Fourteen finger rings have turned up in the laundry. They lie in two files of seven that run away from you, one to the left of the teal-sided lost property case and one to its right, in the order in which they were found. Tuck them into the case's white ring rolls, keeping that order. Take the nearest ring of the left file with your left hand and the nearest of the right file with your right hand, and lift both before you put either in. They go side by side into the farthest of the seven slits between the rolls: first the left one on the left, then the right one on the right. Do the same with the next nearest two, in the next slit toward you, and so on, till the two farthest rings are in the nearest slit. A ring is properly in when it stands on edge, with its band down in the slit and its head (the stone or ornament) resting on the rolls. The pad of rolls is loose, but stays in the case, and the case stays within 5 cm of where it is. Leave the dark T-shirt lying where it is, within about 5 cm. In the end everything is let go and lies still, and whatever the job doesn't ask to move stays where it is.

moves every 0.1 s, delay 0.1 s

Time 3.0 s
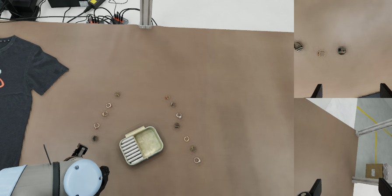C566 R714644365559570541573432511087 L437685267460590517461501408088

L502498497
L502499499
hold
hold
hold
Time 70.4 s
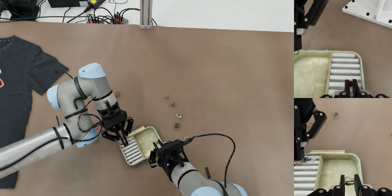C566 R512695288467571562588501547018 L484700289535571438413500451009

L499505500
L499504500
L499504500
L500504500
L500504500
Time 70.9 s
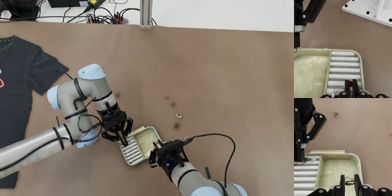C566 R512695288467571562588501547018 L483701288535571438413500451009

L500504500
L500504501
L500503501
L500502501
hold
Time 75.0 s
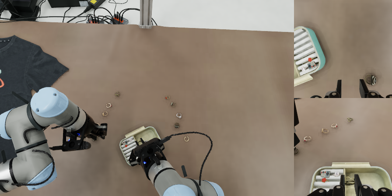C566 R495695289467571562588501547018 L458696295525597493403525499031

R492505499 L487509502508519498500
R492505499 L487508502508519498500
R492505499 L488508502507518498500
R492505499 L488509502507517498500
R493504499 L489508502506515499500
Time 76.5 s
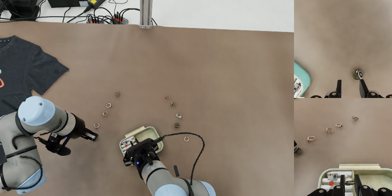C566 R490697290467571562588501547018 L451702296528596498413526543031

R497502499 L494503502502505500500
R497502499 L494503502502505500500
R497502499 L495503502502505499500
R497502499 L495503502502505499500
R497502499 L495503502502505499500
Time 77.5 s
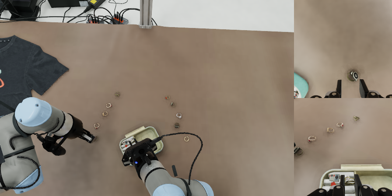C566 R489698290467571562588501547018 L449703296529596498419525553031

R498501499 L497501501
R498501499 L497501501
R499501498 L497500501
R499501498 L498500501
hold
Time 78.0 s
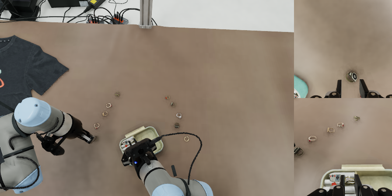C566 R489698290467571562588501547018 L448704296529596498420525555031

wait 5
R500500501
R500501502
R499502502
R499503503
R499503503
R499503504
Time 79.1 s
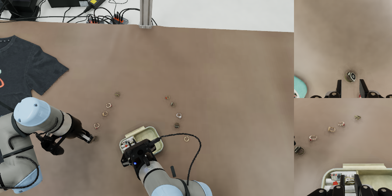C566 R488699289466571562588501547018 L448704296529596498420525555031

R499503504
R500503504501500499490
R500503504
R500503503
R500503503
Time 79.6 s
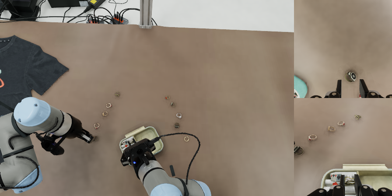C566 R488700290467571563588500547018 L448704297529596498420525555031

R500503502
R500503502
R501503501
R501503501
R501503501
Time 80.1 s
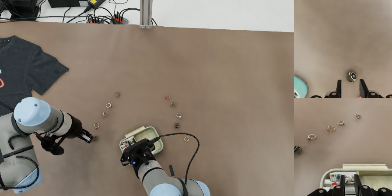C566 R488701290467570563588500547018 L448704297529596498420525555031

R500503501
R500503501
R500504501
R500504501
R500503501
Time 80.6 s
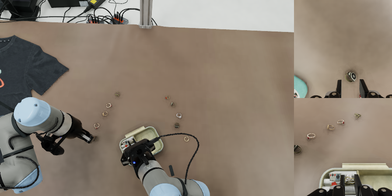C566 R488702290467570563588500547018 L448704296529596498420525555031

R500502501
hold
hold
hold
hold
R501500501500500500514 L500501500501502500500
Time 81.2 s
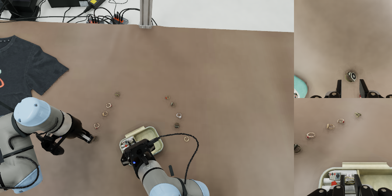C566 R488703290467570563588500547018 L448704296529596498420525555031

R501500500500500500506 L500501500501505499500
R501500500500500500506 L500501500502507499500
R501500500500500500506 L499501500503509499500
R502494500 L499501500503509499500
R503488500 L499501500503508499500
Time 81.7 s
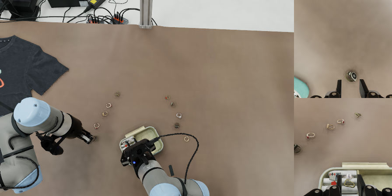C566 R488703291467570563588500547024 L448704296530596498424525560031

R504484500 L499501500502507499500
R507482501498501500500 L499501500502506499500
R511482501497501500500 L499501500501505499500
R514483502496501501500 L499501500501504499500
R516483502495501501500 L499501500501504500500
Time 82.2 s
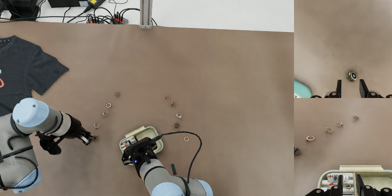C566 R490698291467571562589500546024 L448704296531595498429524566031

R517483502495502501500 L499500501501503500500
R518483502494502501500 L499500501501503500500
R515486502495502501500
R516486502495501500500 L499500501501502500500
R516486502495501500500
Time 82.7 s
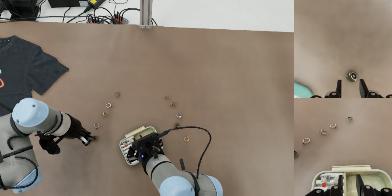C566 R495693292468574559589503545024 L448704296531595498431523569031

R517485502495501500500 L500500500501502499500
R518485502495502501500 L500500500501502499500
R519484502495502501500 L500500500501503499500
R519484502495502501500 L500500500501503500500
R519485502495502501500
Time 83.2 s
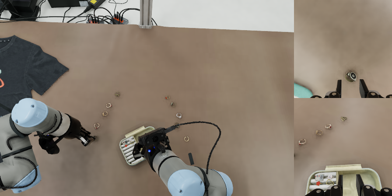C566 R500689293468577556590506543024 L448704296531595499433523571031

R519485502494502501500 L500500500501503500500
R519486502493502501500 L500501500501504500500
R520486502491503501500 L501500500502505499500
R517487502492503501500 L501501500501505499500
R518489502489504501500 L501500500502506499500
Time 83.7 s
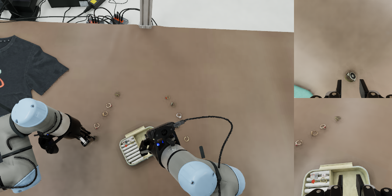C566 R506685294469580551591510540024 L448704297531595499436522574031

R519491502488504501500 L500501500502507499500
R521495502485505501500 L500501500503508499500
R522497502484506500500 L500501500503508499500
R522501502483506500500 L500501499503509499500
R522504502483507500500 L500501499503509499500
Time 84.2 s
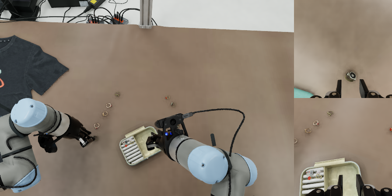C566 R512683295471586541593516534024 L448704297532595499443521579031

R521507502483507500500 L500501499503509498500
R521510501483507500500 L501501499504510498500
R521512501483507500500 L501501499504510498500
R521514501483507499500 L501501500504510499500
R520514502483507499500 L500501500504510499500
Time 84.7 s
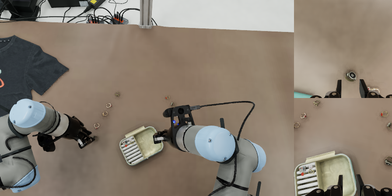C566 R518685295473592527595521524024 L448704297534594499452518586031

R519514502483507499500 L500501499503510499500
R519514502483508499500 L500501499503509499500
R519514502483508498500 L500501499503509499500
R519514502483508498500 L500501499504509499500
R519514502483508498500 L500501500504509498500
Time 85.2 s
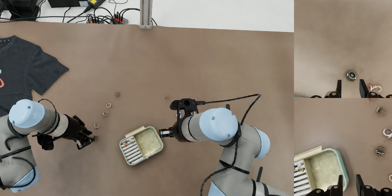C566 R524690296476596512597523513024 L448705297535594499461515591031

R519514502483508498500 L500501500504510498500
R519514501483508497500 L501501500504510498500
R519514501483508497500 L501501499504510499500
R519514501483508497500 L501501499504510499500
R519514502484508497500 L500501499504509499500
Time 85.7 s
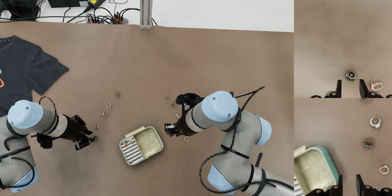C566 R530694296479598497598521501024 L448705297536593500471512595031

R519513502484507496500 L500501499504509499500
R518513502484507496500 L500501499504509499500
R518513502484507496500 L501501499503509499500
R514510501487506497500 L501501499502507499500
R513509501488506497500 L501501499502507499500
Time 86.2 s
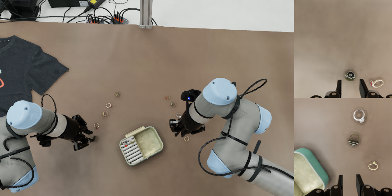C566 R536698297482597482598517491024 L448705297537593500480508598031

R512509501489505497500 L501501499502507499500
R511508501490505497500 L501500500502506499500
R511508501490505497500 L501500500502506499500
R511508501490504497500 L501500500502505499500
R510507501491504497500 L501500500502505499500
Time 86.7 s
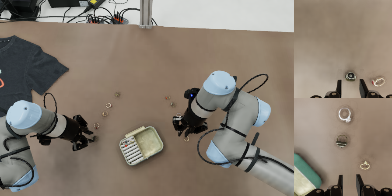C566 R539700297484595473598512484024 L448705297538593499487506599031

R509507501492504497500 L501500500502505499500
R508506501493503497500 L501500500502504499500
R507505501493503497500 L500500500502504499500
R507505501494503497500 L500500500502503499500
R506504501494503498500 L500500500502503500500
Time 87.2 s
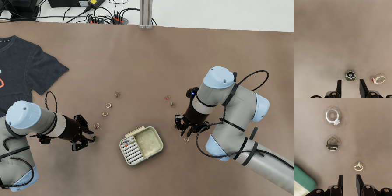C566 R542702298486593466598508480024 L448705297539592500492504600031

R506504501495502498500 L500500500501503500500
R505504501495502498500
R504503500496502498500
R504503500496502499500 L501500499501502500500
R503503500497502499500
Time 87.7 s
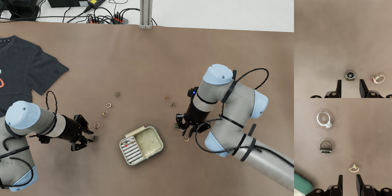C566 R544703298487591462597505477024 L448705297539592500495502600031

R503502500497501499500
R503502501497501499500 L501500500501502499500
R503502501497501499500
R503502501497501499500
R503502500497501499500
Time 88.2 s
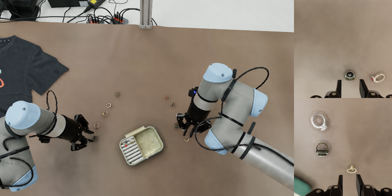C566 R545704298487590459597503476024 L448705297539592500497501600031

R502502500497501499500 L500501499500502500500
R502502500497501499500
R502502500497501499500
R503502500497502498500 L500500500501502500500
R502502500497501499500
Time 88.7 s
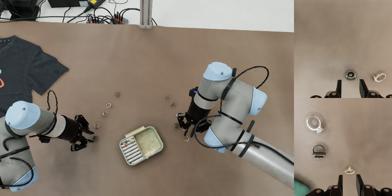C566 R546705298488589457597501475024 L448706296540592499499501600031

R501501500
R501501500
hold
hold
hold
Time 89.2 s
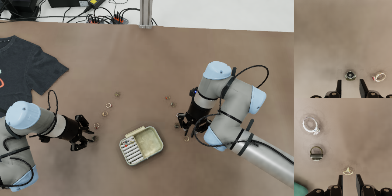C566 R546705298488589455597500474024 L448706297539592500500500600031

hold
hold
R499503501501499500486 L500503500500498500500
R500505502501498500486 L500506500500496500500
R500508502501498500486 L500508500500495500500
R500509502500497500490 L500510501500494500500
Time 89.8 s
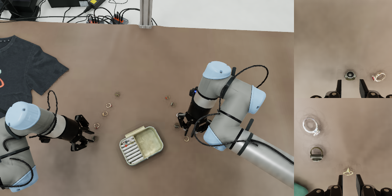C566 R546706299488589455597500475015 L448706297540592501498500600031

R499509501500497500495 L500510501500494500500
R499509501500497500500 L500510501500494500500
R499508500 L500508501500495500500
R499507500 L500507501500497500500
R499507499 L500507500
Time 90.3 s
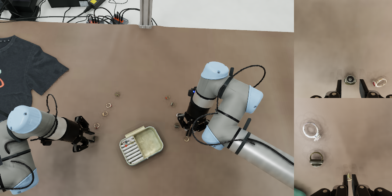C566 R546708299489589455597500477010 L448708297540592503492500600031

R499506499 L500506500
R499506499 L500506500
R499506499 L500505500
R499506498 L500505500
R500506498 L500505500
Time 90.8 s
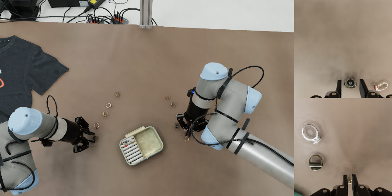C566 R546710300490589455597500478010 L448710297540592503492500600031

R500505498 L501505501
R499504498 L501504501
R499503497 L501503501
R499502496
R499502495
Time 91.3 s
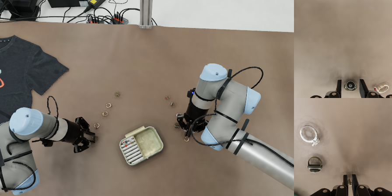C566 R546711299490589455597500478010 L448711297540592503492500600031

R499501495
R499501494
R499500495
R499500496
R500500498
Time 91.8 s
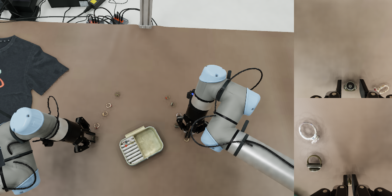C566 R546711298490589455597500478010 L448711297540592503492500600031

hold
hold
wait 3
R500500500500500500490 L499500499500500500470
R500500500500500500490 L499500499500500500470
R500500500500500500490 L500500500500500500470
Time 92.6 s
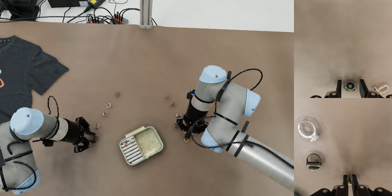C566 R546711298490589455598500478010 L448711297540592503492500600031

L500500500
R500500500500500500494 L500500500500500500476
R500500500500500500494 L500500500500500500483
R500500500500500500494 L500500500500500500483
L500500500500500500483
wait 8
R500497500 L500496500
R500493500 L500492500
R497488499504498501494 L504486499496492501490
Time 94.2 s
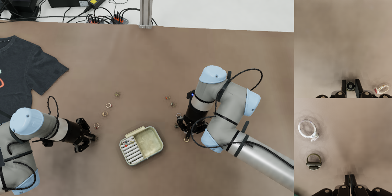C566 R546711298490589455598500478006 L448711297540592503492500600018

R495484499507496503494 L508481498493485502490
R489479497511495504494 L516476497490478503490
R484475494513494505494 L523473495489473503490
R478472492515494506494 L530470493488471503490
R474470490515494506494 L535469491488470503490
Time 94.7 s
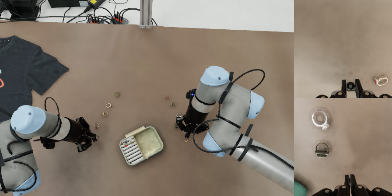C566 R543705297488592463598505483006 L452705296537593503473508596018

R475472491514494505494 L530474492489473503490
R477475491512495505494 L524480494490476503490
R479478492511495504494 L518485495492479502490
R482482493509496503494 L513490497493482502490
R484486494510496504494 L512492497492480502490
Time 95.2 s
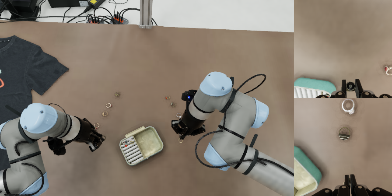C566 R536698294485596475599512489006 L460698294533594502449517584018

R486488495512495504494 L511493497491477502490
R487491496514494504494 L512493497490473503490
R488492497515493504494 L513493497489471503490
R488493497516493504494 L513494497489469503490
R488494497516493504494 L514495496489469503490
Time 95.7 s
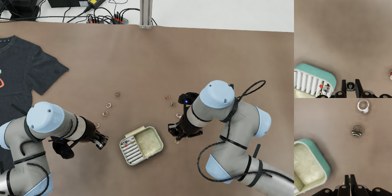C566 R532695293483598487599517497006 L463697293531595501428523566018

R488495497516493504494 L514496496489468504490
R488495497516493504494 L514497496488468504490
R488496496516493504494 L514498496488468504490
R488496496516493504494 L514498496488469503490
R488497496516493503494 L514500496488469503490
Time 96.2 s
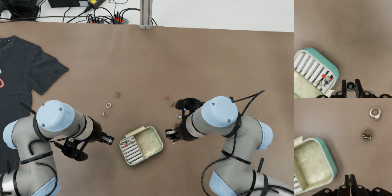C566 R529694292479598502598521508006 L467695292527596499410526536018

R488497496517493503494 L514501496488469503490
R488498497517493502494 L514502496488469504490
R488498497517493502494 L514502496487469504490
R488499497517493502494 L514503496486469504490
R488499496517493502494 L514503496486469503490
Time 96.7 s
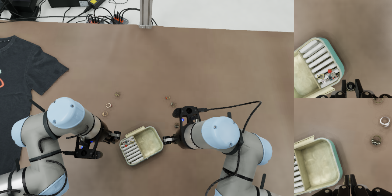C566 R525693290476596517596521518006 L471696290525597495403525502018

R487500496517493502494 L514503496484470503490
R487500496517493501494 L513503497484470503490
R487500496517493501494 L513503497482472502490
R488500496516493501494 L513502497480473502490
R488499496516494501494 L514502497477476502490
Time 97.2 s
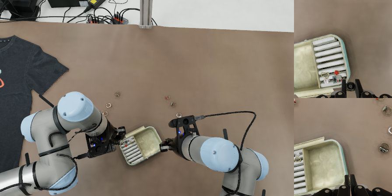C566 R522694289473591532594518529006 L475697289525596485407519468018

R488499496516494500494 L514502497476478501490
R491499497513495500494 L511501498480484500490
R492500498512496500494 L510501498480488500490
R493501498512496500494 L509500498480490499490
R493502498511496500494 L509500498481492499490
